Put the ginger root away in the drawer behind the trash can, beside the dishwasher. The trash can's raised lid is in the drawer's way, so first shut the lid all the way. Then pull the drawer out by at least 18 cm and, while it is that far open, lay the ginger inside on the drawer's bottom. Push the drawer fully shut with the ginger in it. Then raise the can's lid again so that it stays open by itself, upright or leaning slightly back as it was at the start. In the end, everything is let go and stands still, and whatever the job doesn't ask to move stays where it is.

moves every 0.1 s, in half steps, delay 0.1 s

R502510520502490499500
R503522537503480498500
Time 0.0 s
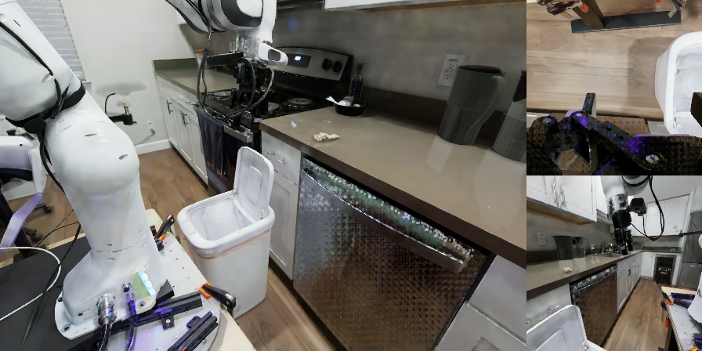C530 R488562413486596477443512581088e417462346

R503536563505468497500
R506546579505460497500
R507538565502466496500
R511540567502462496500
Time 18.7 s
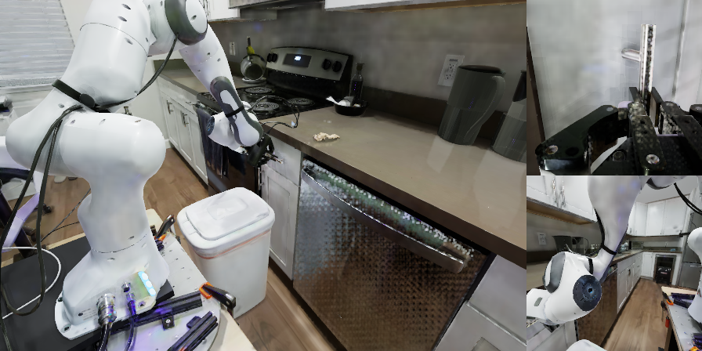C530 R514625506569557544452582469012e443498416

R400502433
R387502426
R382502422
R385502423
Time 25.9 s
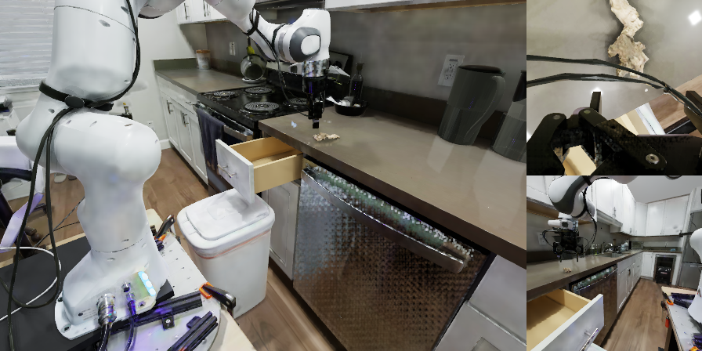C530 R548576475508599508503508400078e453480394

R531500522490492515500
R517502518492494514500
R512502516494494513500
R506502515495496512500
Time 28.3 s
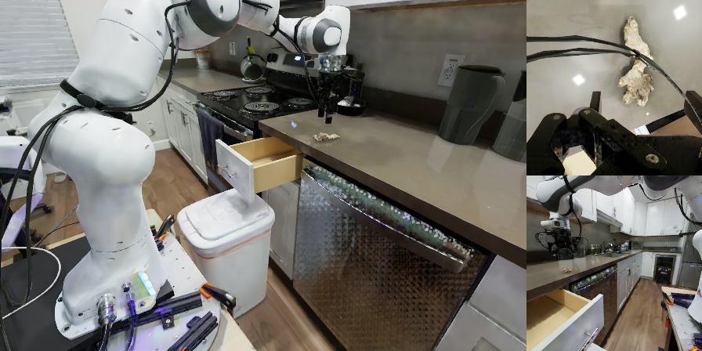C530 R557575479500600499511499401078e467494402

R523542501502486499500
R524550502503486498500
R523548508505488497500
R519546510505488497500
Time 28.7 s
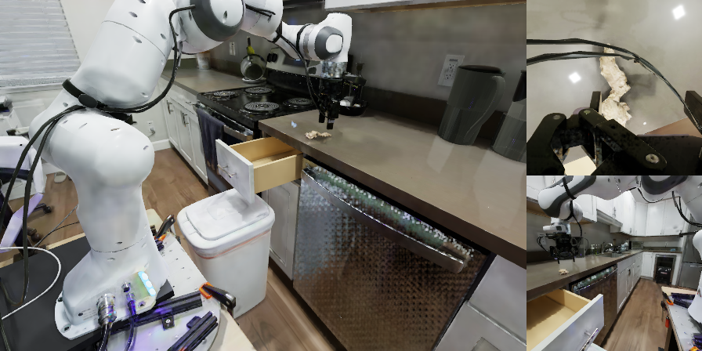C530 R559581478499600498514498401078e468497402

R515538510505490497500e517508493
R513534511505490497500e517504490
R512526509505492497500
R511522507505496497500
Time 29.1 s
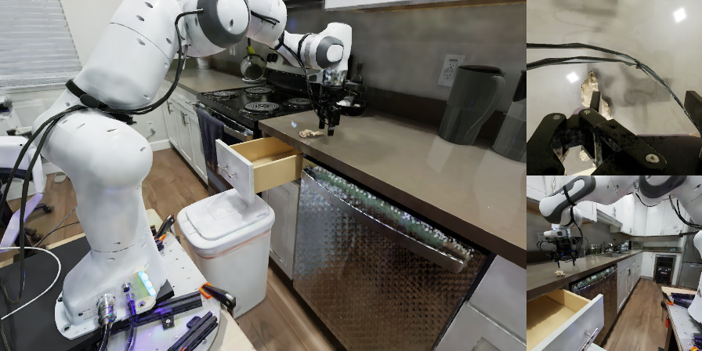C530 R560587478498600498517498401078e471499402

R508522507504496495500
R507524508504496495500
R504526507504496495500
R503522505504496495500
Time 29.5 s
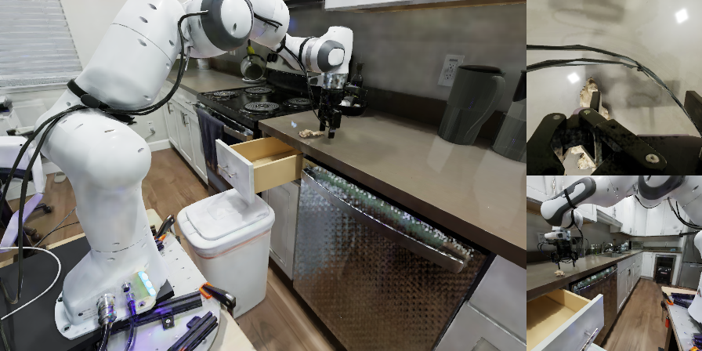C530 R560589478498600499517499402078e472499402

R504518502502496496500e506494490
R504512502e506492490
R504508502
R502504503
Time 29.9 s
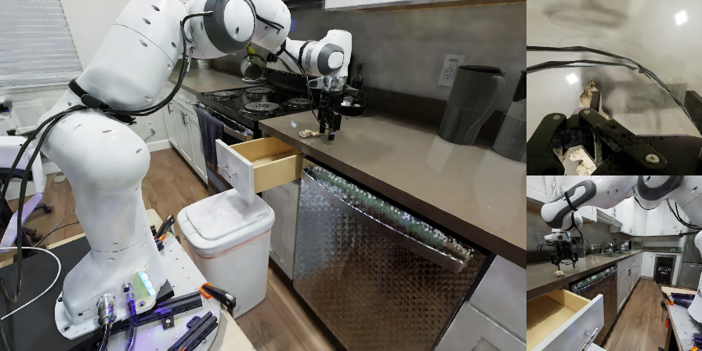C530 R561591478499600498518499402078e473500402

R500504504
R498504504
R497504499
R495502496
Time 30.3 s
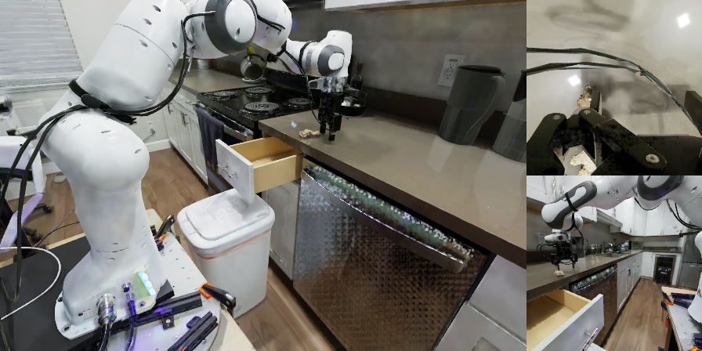C530 R561592479500600500519500402078e473500401

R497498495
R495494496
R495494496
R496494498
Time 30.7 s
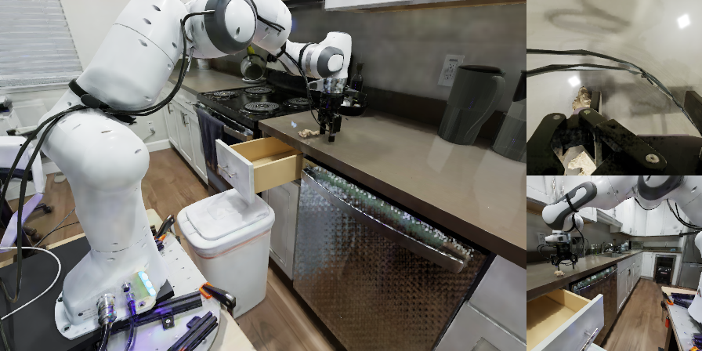C530 R561592479500600500519500402078e473500401

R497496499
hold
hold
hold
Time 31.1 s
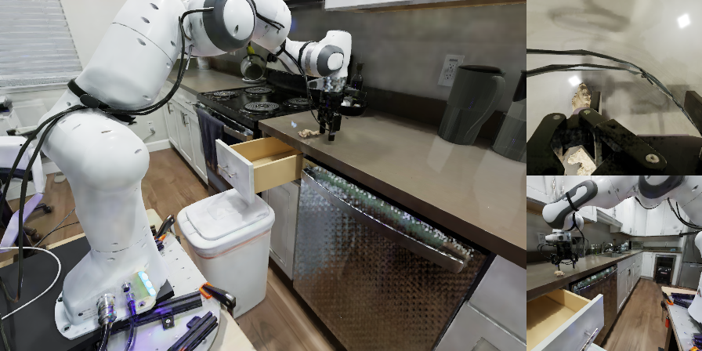C530 R561591479500600500519500402078e473499401

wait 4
R502478499
R502454499
R485436513
R466426526
R443444542
R434468549
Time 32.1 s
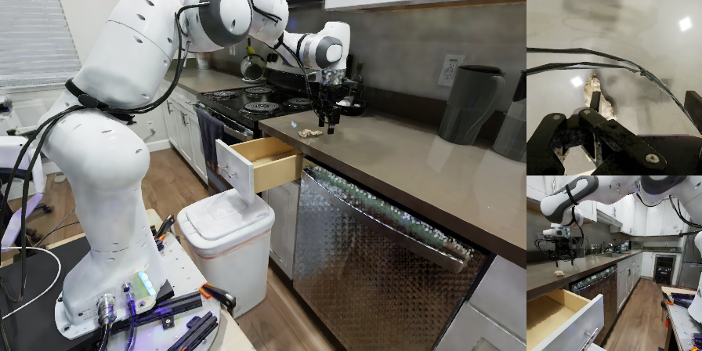C530 R559584481501600502520501402078e471497400

R438490545495504503500e489500509
R454518528496504505500e499508507
R470532512496504505500
R487538501496504505500
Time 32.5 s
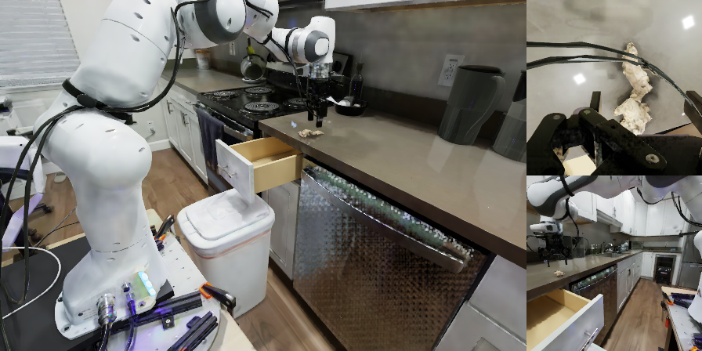C530 R550582489502600501521501402078e468495402

R497536499498506504500
R502534503
R505530504
R506530506
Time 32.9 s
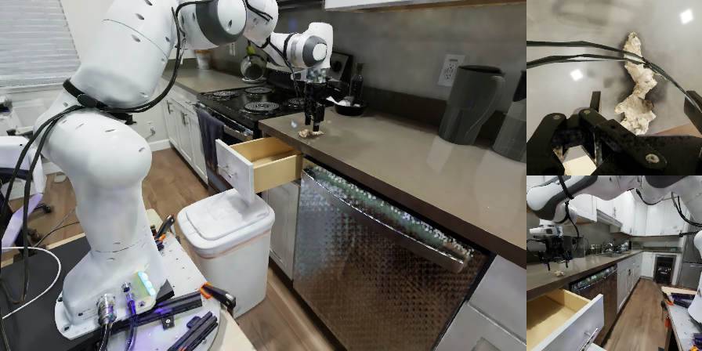C530 R548586488500600499521499402078e468496402

R506528506
R507528508
R507528508
R508522507
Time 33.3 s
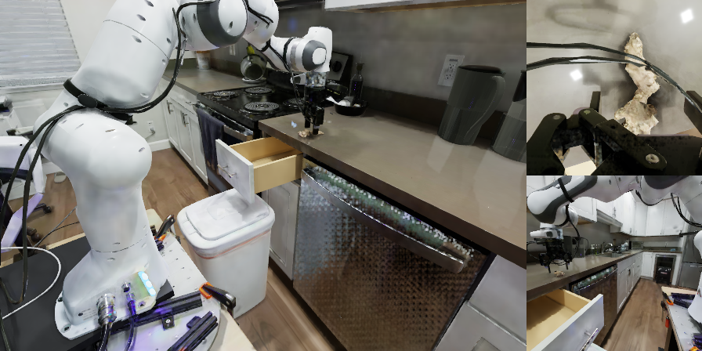C530 R548589488500600499520499402078e468496402

R508518507
R508512507
R507510508
R507508508
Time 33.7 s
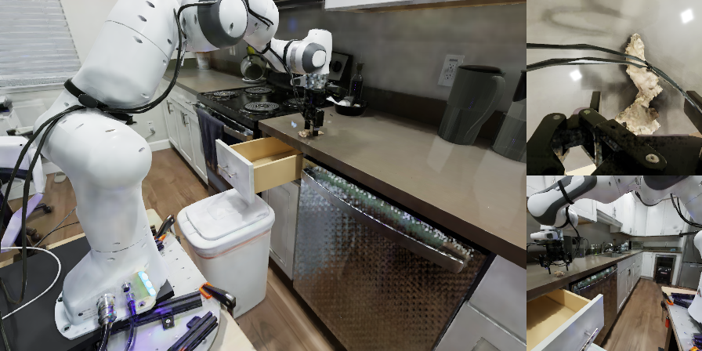C530 R548590488500600499520499402078e468497403

R507508508
R507508505
R507506505
R506504506
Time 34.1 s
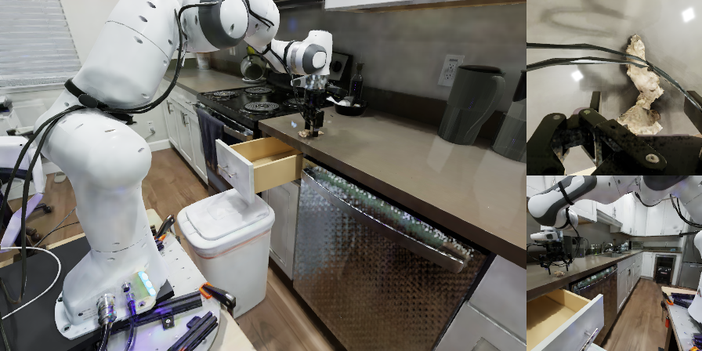C530 R548591488500600499519499402078e469497403

R503500505
R503498505
R500498504
hold
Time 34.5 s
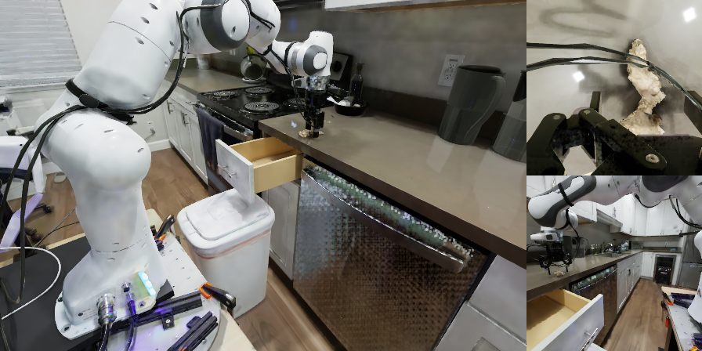C530 R549592489500600500518500402078e469498403

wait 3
R498498497
R498498497
R498498497
R498498497
R498498497
R498498497
R498498497
R498498497
hold
hold
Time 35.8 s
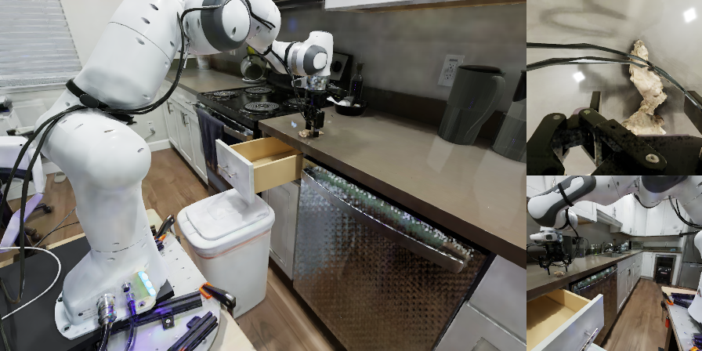C530 R549592489500600500518500402078e469498403

hold
hold
R499498498500500500460
R499498498500500500460
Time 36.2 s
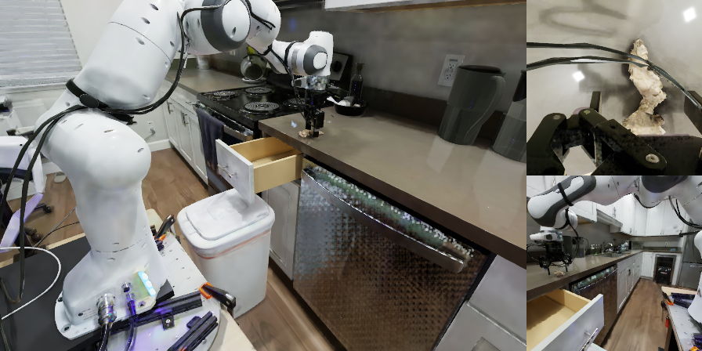C530 R549592489500600500518500402077e469498403

R499500498500500500460
R499500498500500500460
R499500498500500500460
R499500498500500500460
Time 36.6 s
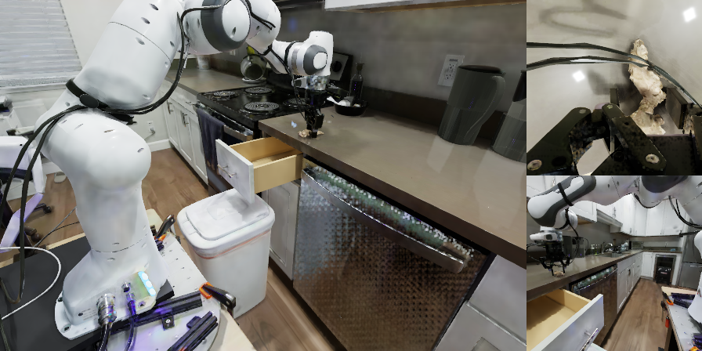C530 R549592489500600500518500402044e469498403

R499500498500500500461
R499500498500500500469
R499500498500500500474
R499500498500500500474
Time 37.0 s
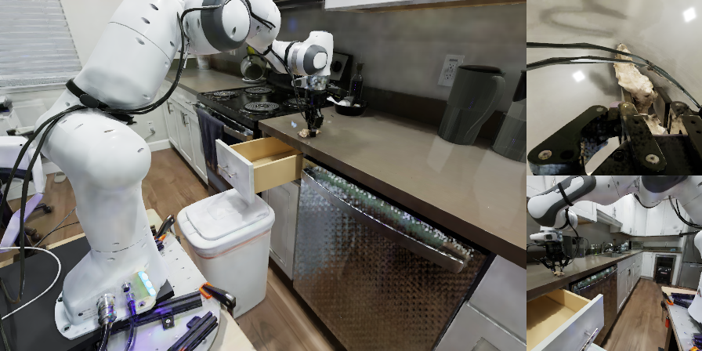C530 R549591489500600500518500402026e469498403

R499500498500500500474
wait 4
R499476498
R497452499
R480422502500510500490
R464400505500522500490
R440416509500536500490
R424440511500544500490
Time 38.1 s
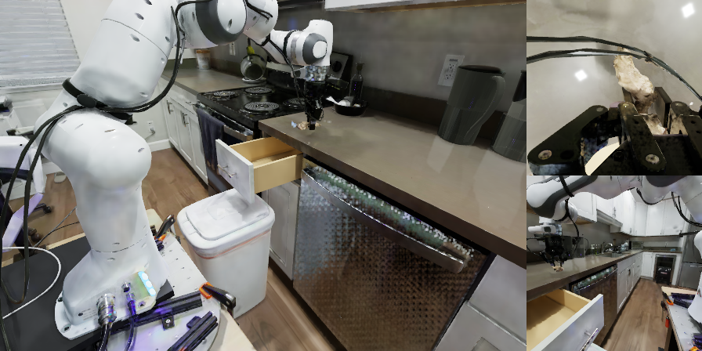C530 R546582489499600500512500401026e467494401

R413476508500550500490
R408498504500554500490
R411508502500556500490
R415508505503556498490
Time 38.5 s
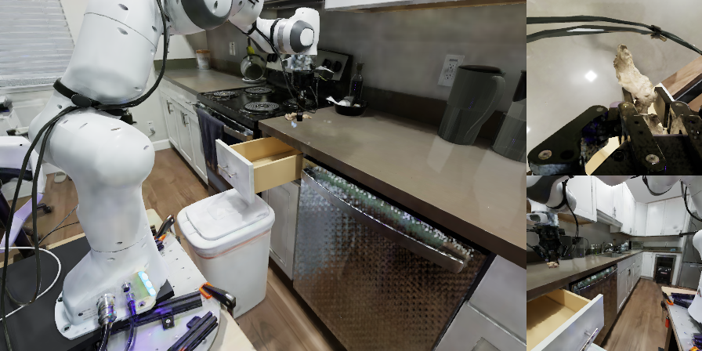C530 R534576491499600498488498401026e460488400

R419506507505556497490
R419504507505556497490
R419502507506556499490
R420502509508556498490
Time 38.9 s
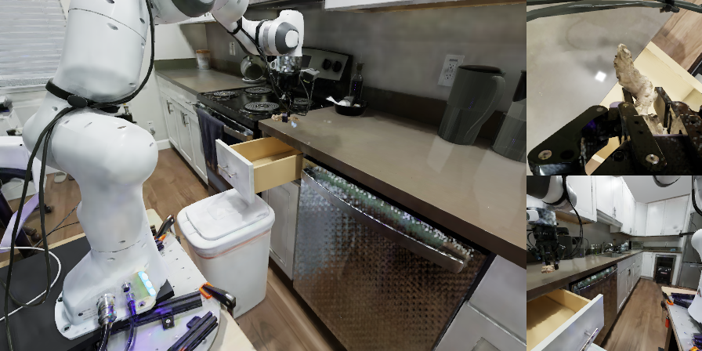C530 R522577491499600497461497408026e454483398

R421502511507556496490
R421504511507556496490
R416514511507556496490
R416524511507556496490
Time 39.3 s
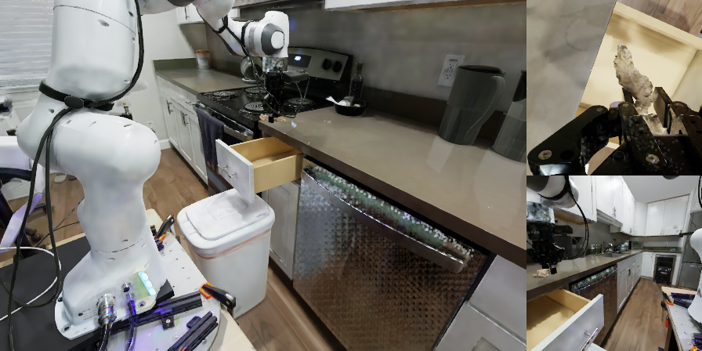C530 R508578492499600497435497424026e448479396

R427546509505550497490
R437562511505544497490
R453566511506536499490
R471576510508524498490
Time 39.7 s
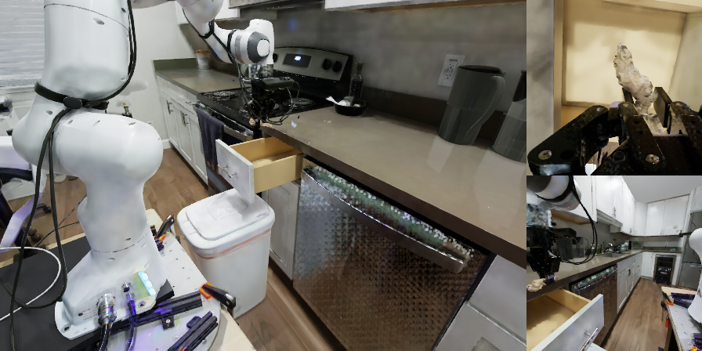C530 R498585492499600497421497439026e444477395

R488584511508516498490
R498592513505510497490e516524528
R503600517505508497490e521532536
R503604521505504497490
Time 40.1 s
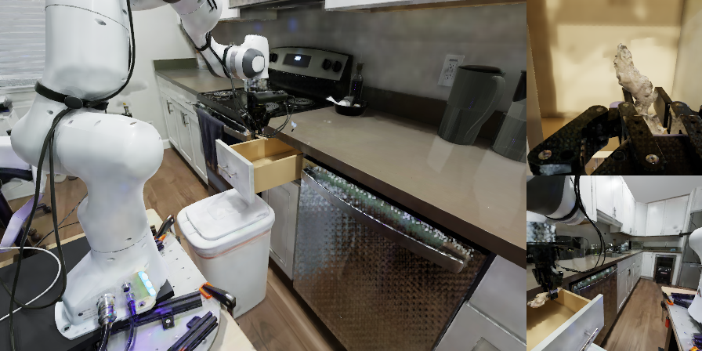C530 R494596491499600498416498446026e444479397

R507604524505502497490
R507604524505502497490
R507604524506502499490
R505602525506502499490
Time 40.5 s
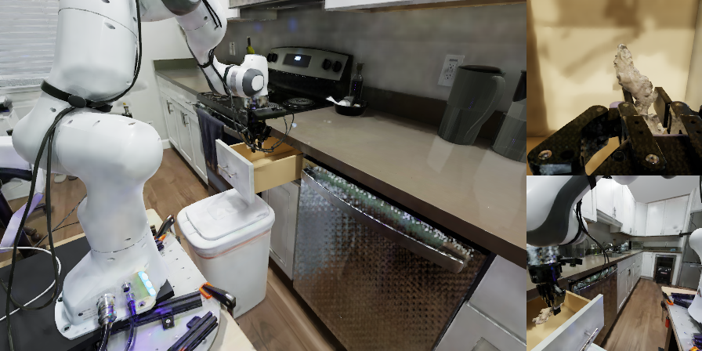C530 R494611490500600497416498446026e446483402

R505574525507502501490
R503566526507502501490
R504558528507500501490
R505554529507500501490
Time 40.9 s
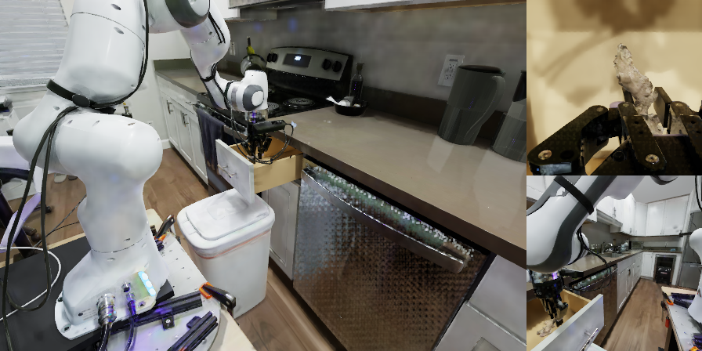C530 R494622490500600497415498447026e447488407

R505552529507500501490
R505548529507500501490
R506542531507500501490
R505536534509500500490
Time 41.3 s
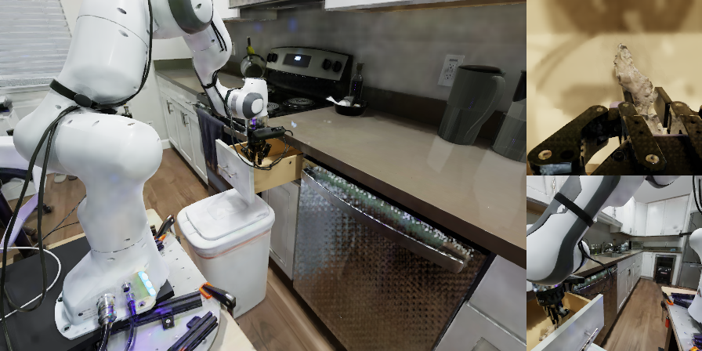C530 R494628489500600496415498447026e448491409

R505532534509500500490
R505530534507498501490
R506530531507498501490
R506528531507500501490
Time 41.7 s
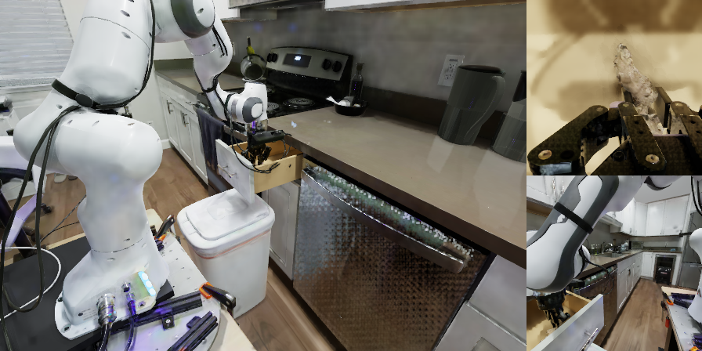C530 R494631490500600497415499447026e449493410

R506524531507500501490
R506518531507500501490
R504514532507498501490
R504512532507498501490
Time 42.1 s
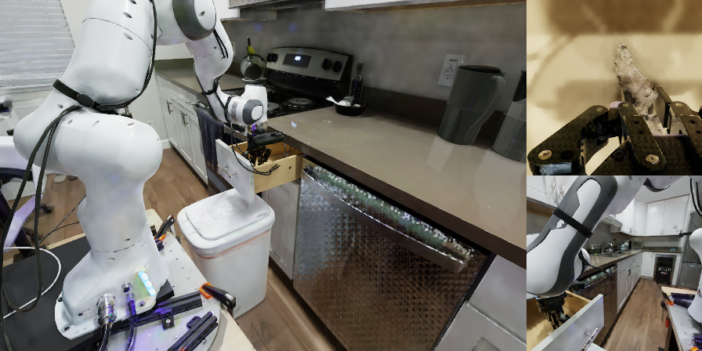C530 R494633490500600496415498447026e449494411

R504512532507498501490
R505512525507500501490
R504510516
R504506507
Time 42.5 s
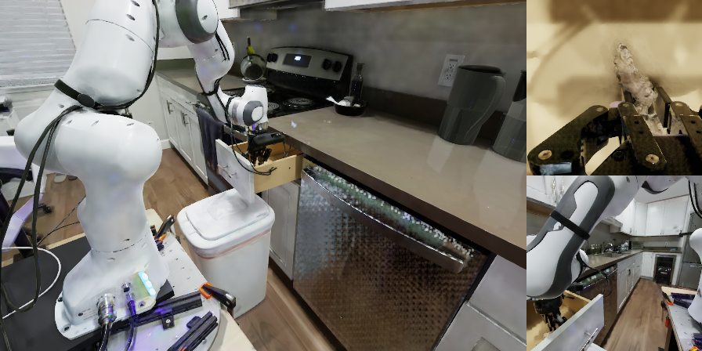C530 R494634493500600499415500448026e450495412

hold
hold
R497496499
R496498498
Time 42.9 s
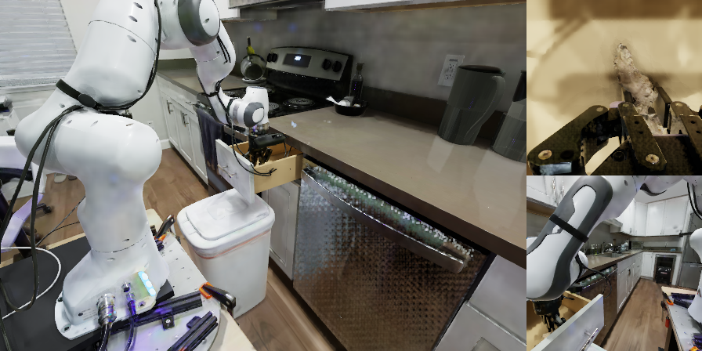C530 R495635494500600500415500448026e451496412

R498498497
R498498497
R498498497
R498498497
R498498497
R498498497
R498498497
R498498497
R498498497
R498498497
R498498497
R498498497
hold
R499496498500500500540
R499496498500500500540
R499480498500500500540
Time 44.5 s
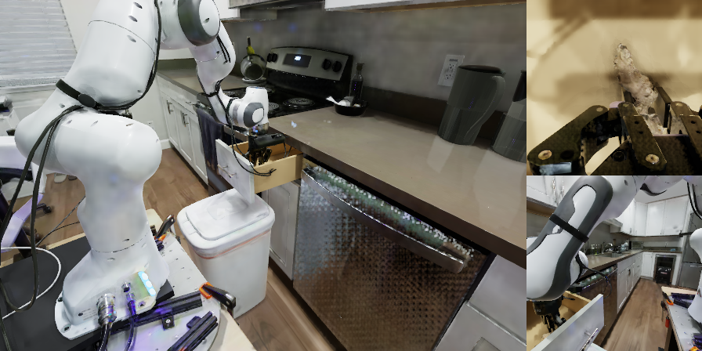C530 R495635494500600500415500447030e451496412

R500464500500500500540
R500426500500500500540
R500392496498500501537
R499362489496500500528
